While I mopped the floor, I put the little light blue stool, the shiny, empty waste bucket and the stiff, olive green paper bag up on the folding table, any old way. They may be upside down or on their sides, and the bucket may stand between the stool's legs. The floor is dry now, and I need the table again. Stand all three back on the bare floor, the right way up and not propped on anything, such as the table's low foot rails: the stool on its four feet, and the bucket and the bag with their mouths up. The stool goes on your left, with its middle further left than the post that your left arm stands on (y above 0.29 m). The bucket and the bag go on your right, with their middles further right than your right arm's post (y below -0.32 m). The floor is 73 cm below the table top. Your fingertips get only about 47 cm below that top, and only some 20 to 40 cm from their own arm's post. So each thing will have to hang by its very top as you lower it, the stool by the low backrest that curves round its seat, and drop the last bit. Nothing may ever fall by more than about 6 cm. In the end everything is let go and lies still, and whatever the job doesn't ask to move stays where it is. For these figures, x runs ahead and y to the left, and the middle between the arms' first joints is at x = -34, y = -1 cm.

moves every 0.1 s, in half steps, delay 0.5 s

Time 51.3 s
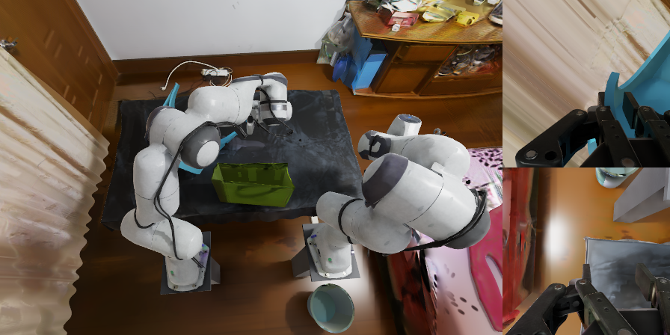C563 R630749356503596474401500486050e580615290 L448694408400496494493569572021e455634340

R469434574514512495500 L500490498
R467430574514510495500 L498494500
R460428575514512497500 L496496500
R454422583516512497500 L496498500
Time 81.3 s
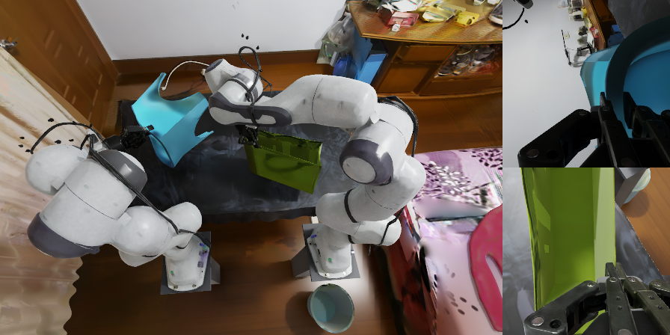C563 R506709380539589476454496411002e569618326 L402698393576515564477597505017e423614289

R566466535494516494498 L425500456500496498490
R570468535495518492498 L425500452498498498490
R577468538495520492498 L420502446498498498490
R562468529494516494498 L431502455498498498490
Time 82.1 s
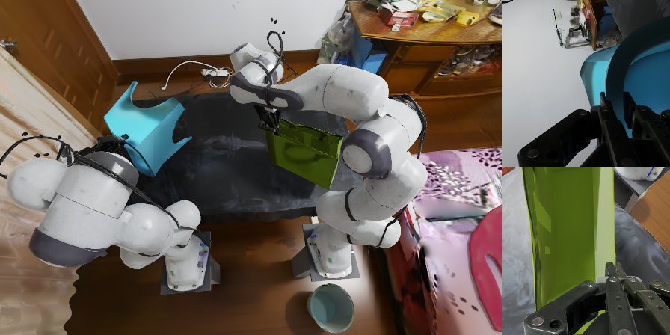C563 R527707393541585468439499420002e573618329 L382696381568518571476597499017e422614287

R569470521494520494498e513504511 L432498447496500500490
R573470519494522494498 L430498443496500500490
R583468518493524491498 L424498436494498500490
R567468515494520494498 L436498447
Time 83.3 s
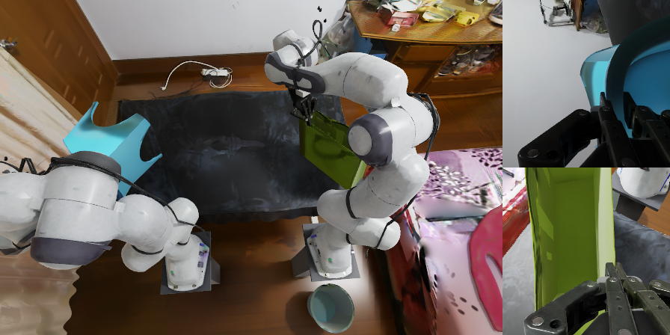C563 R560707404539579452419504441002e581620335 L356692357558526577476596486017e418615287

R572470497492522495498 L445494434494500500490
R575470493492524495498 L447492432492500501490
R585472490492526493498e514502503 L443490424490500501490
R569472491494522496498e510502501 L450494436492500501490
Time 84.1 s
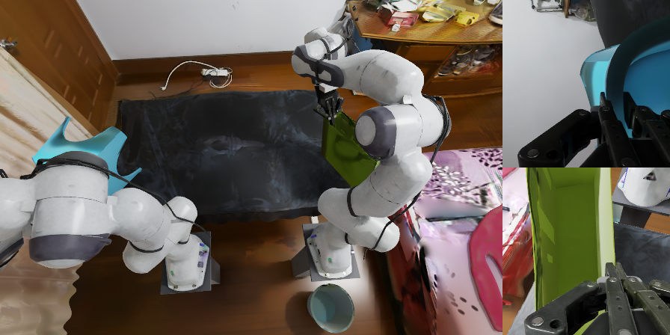C563 R584708405532574441409507460002e588621338 L341686338550532580475594478017e414615287

R570472479494524498498 L461492429490498501490
R572476475494524498498 L463494425486498501490
R582476472494526496498 L462494415484496501490
R566476477496522496498 L467496429486498501490
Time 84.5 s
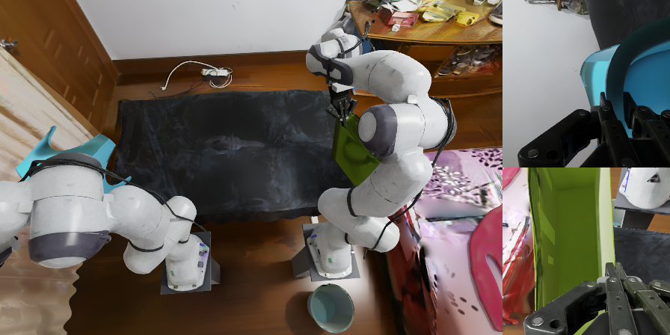C563 R596709404527572436405509471002e590621338 L335683328546536581475593473017e412616287

R568480473496522498498 L469504426484496499490
R568482469496524498498 L472514422480496499490
R579484466496526496498 L472520412476494498490
R564484471498520498498 L475520428478496498490
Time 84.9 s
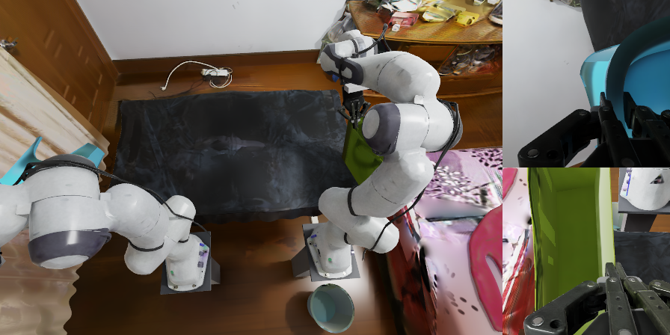C563 R607710401521571432402511482002e593622338 L331680317541540582475591468017e411616286

R565488467498520498498 L475536430476496496490
R567494465500522498498 L473552434472494496490
R575498459500524496498 L471570430466494496490
R561496466500520496498 L472562444472496496490
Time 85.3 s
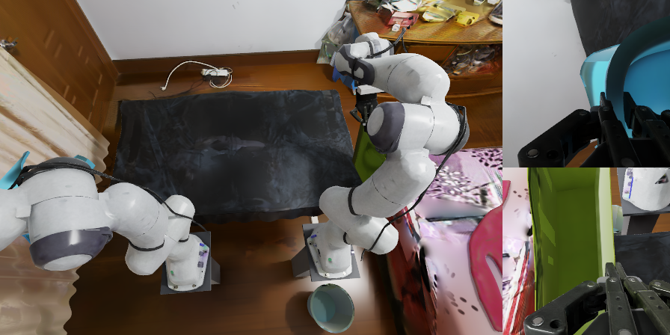C563 R616711399515570430401513491002e596622337 L328679307536545582477589461017e410616285

R561502462502520498498 L474570446472496496490
R559506460502520498498 L474578448470496494490
R567510455502522496498 L474592442466496494490
R555504460502520498498 L479580454472498494490
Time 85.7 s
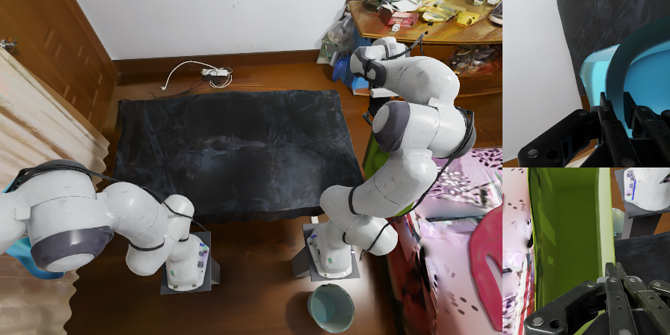C563 R627712394509569428401514502002e599623337 L327681296532552579481585451017e410616285

R555508458502520498498 L481584455473498492490
R555512456504520498498e505496486 L483588455473498492490
R562518452504522496498e507496486 L482598451469496490490
R549510459504518498498 L485584457473498492490
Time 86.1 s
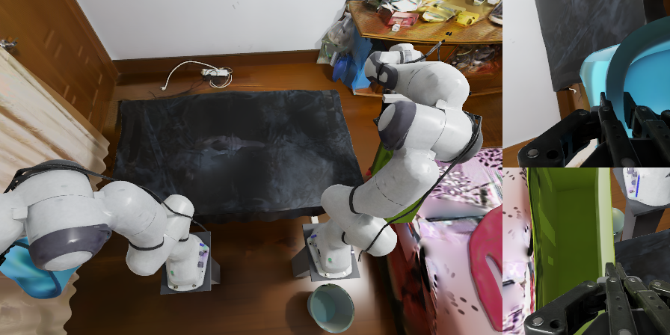C563 R638716388501569428402516513002e603623336 L324691287528563573486577438017e408617285

R545512457504520498498 L485588459473498490490
R543516457504520500498 L485592459471498490490
R548522453506522500498 L483602455467498488490
R539516459506520500498 L487586461471500488490
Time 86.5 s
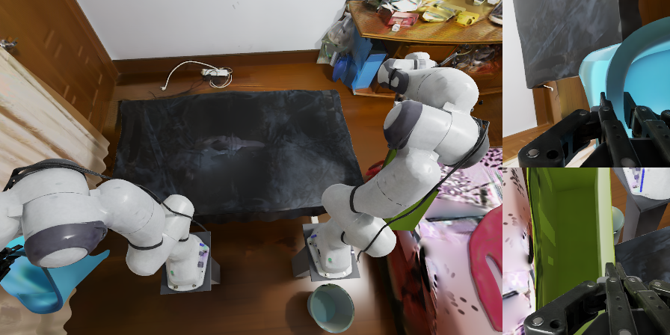C563 R648721382495570428404517523002e606624334 L322701281526570566492570429017e405618286

R541520457508522501498 L487590465471500488490
R541522455508522499498 L485596465471500488490
R544528451508524499498 L485606463469500486490
R533520458508520501498 L488590467473502488490
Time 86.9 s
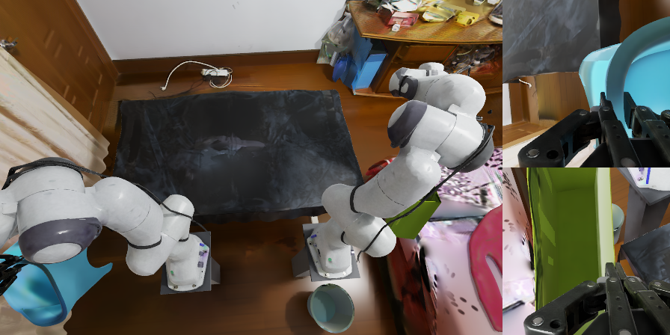C563 R656725377490570430407518531002e609624334 L321710277525575561498563423017e402618288

R531524458508522501498 L486596471473500486490
R531530458510524501498 L484600475473498486490
R533536454510526499498 L482608477471496486490
R525526464510524501498 L483594481477498490490
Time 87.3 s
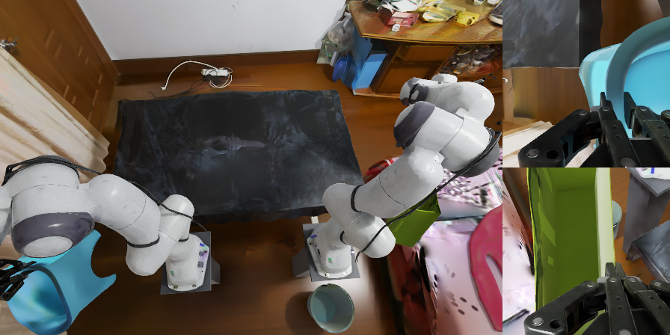C563 R664733369484572433410518541002e613625332 L319723272525581553506554416017e397621291

R523532462510524501498 L481598483479498490490
R521536463512526501498 L481602485479496490490
R523544460514530501498 L479612482477494488490
R516532467512526503498 L483598485481496491490
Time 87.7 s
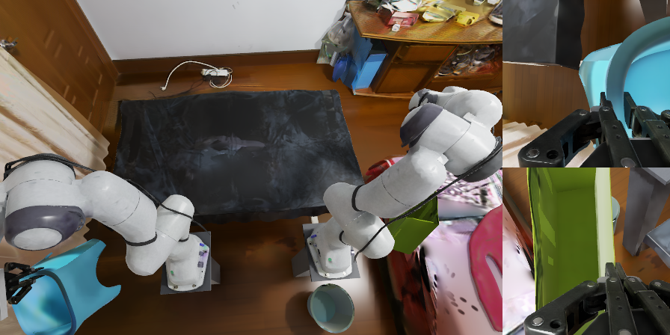C563 R671740362479574436415518549002e617626331 L318735268528585545512544411017e390624295

R515536465512528503498 L485604483479496490490
R512540467514528501498 L487608483479494490490
R513548465514530501498 L485614481477492490490
R508536471512526501498 L489598481481496491490
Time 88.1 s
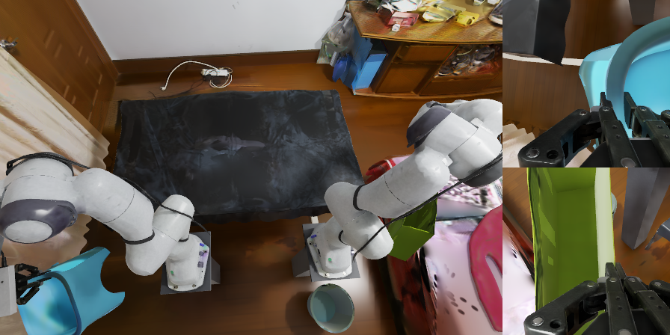C563 R676748355474576441420517557002e621628329 L316746267529587539518535408017e384628299

R506538468512528501498 L493604481483494491490
R506542468514530501498 L493608481483494491490
R507550464514534501498e519510487 L491616481481492491490
R504538470512530501498e515508491 L493602481483494491490
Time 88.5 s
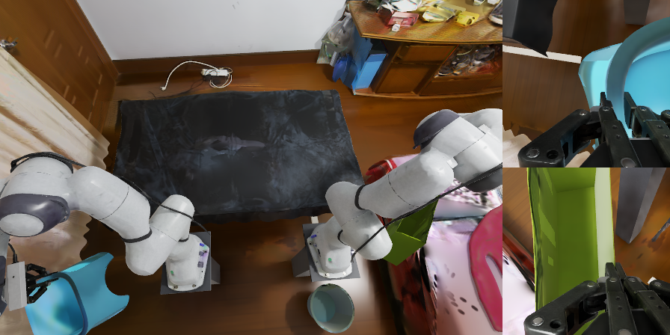C563 R679756349469578446426515565002e625630328 L315757267530589534524528407017e378633302

R504542468512530501498 L495608482483494491490e445572516
R502544470512530501498 L495612480483492491490e445574514
R502552468514532501498 L495620482482490493490
R502538474512526501498 L499602480486494493490
